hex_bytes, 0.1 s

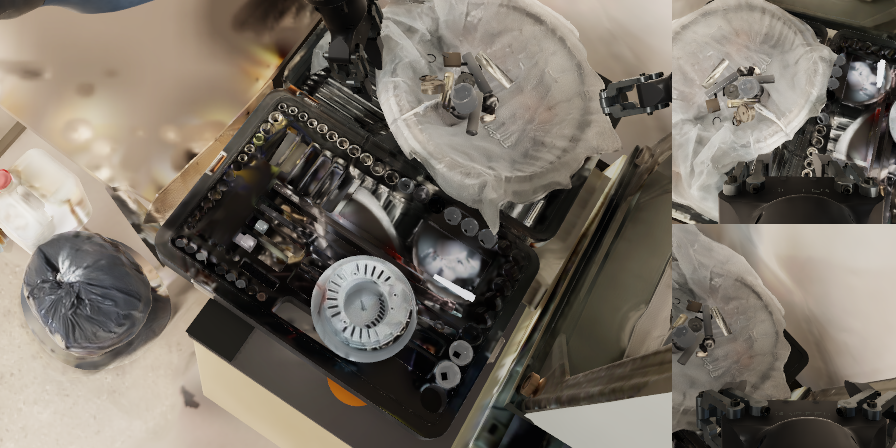R 456 639 417, 24 84 49, 92 -36 17, 103. L 155 732 452, 42 91 -7, -26 5 -96, 45. Camera 870, 14 93 34, 99 -15 0

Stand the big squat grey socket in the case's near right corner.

80080080080080080000085B7A784A7FE8AA785927
